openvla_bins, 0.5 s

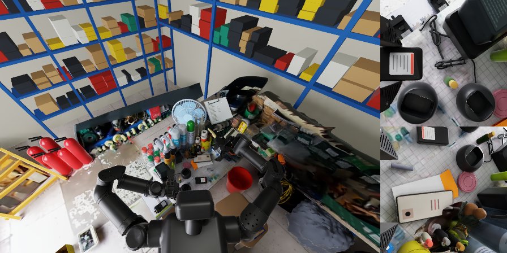R 200 238 1283, -44 59 68, 1 -75 66, 95. L -116 472 1132, -4 50 86, 100 -1 5, 53. Camera 1255, 0 -66 -75

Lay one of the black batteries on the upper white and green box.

128 128 128 128 128 128 225 80 142 124 128 113 109 27
